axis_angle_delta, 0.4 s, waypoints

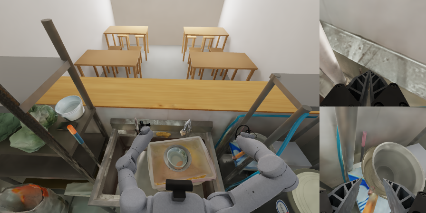R 496 -575 500, 48 -51 -71, -49 -83 27, 35. L 705 285 357, 75 35 -57, 48 -87 10, 0. Camera -112 74 1457, 70 3 -71, 4 -100 0

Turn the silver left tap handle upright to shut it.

right position: 0.0 0.0 0.0; gripper: 3.6
left position: -2.5 -2.6 1.9; rotation: 0.45 -0.15 0.88 0.8
